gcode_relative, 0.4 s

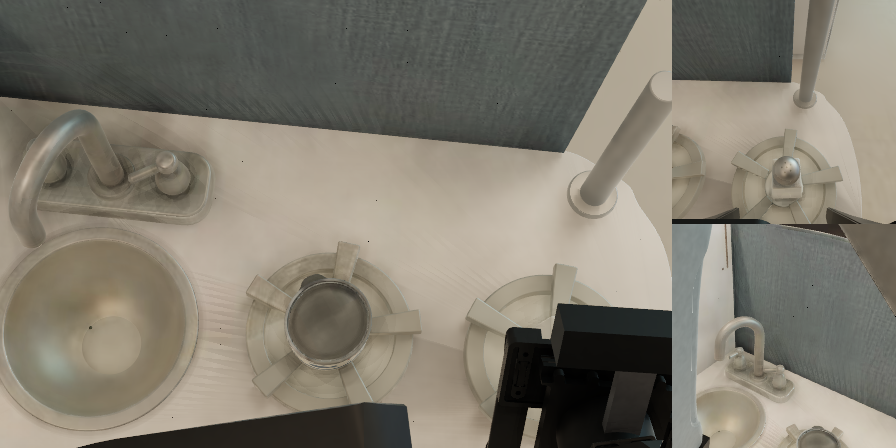R 151 -272 76, 77 2 -64, 1 -100 -2, 74. Camera 13 -119 823, 32 2 -95, 7 -100 0

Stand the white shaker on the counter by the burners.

G91 G1 X-0.4 Y0.2 Z-0.1 A-0.4 B0.0 C0.1 S74.0
